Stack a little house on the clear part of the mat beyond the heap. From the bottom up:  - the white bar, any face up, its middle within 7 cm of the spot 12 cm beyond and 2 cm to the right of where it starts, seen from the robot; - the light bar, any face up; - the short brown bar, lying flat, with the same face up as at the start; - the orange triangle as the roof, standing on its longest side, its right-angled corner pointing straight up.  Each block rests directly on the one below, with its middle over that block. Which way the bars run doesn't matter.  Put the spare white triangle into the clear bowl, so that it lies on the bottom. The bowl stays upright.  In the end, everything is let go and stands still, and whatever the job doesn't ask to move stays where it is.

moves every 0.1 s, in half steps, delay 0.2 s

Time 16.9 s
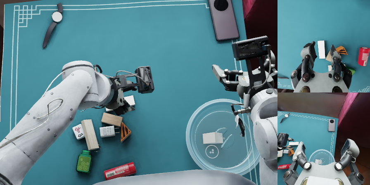C576 R564704324484555582598496521121e583703202 L497758309544589509520500402045e428681241

L486508505
L486510505498498504500
L490506503
L496506502
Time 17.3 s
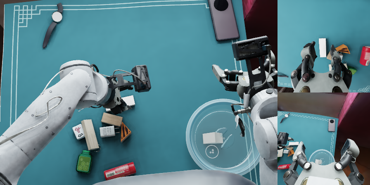C576 R564704324484555582598496521121e583703202 L495760311542590510522500403045e427679243

L496510500500498502500
L494512502
L496510500e497492508
L498508498e497492508
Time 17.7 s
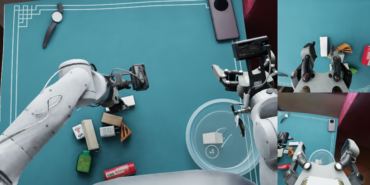C576 R564704324484555582598496521121e583703202 L493761311540591510523500403045e428679243

L496502502
hold
hold
hold
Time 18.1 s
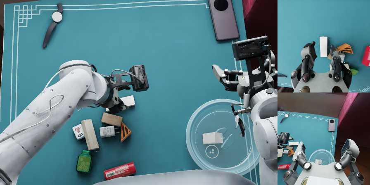C576 R564704324484555582598496521121e583703202 L493762311540591510523500403045e428678244

L498510500
L496520498
L498526498
L500526496
L500518494
L500516494
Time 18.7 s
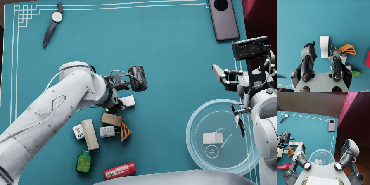C576 R564704324484555582598496521121e583703202 L492766312540591511524501403045e429678244

L502516496
L502518494
L502516494
L502516494e505494508
